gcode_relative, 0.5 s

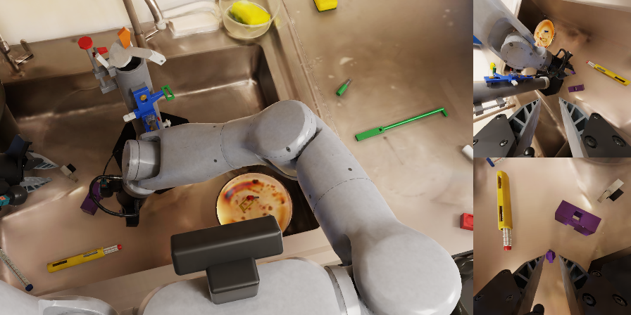R 369 195 31, 3 39 -92, 100 -9 0, 23. L 368 280 290, 28 -54 -79, -52 61 -60, 29. Camera -71 19 1115, 43 -9 -90, -21 -98 0

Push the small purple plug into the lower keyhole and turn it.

T1 G91 G1 X-0.6 Y1.3 Z-2.4 A-0.4 B0.0 C-0.2 S0.0
T2 G91 G1 X0.0 Y0.0 Z0.0 A0.0 B0.0 C0.0 S29.2
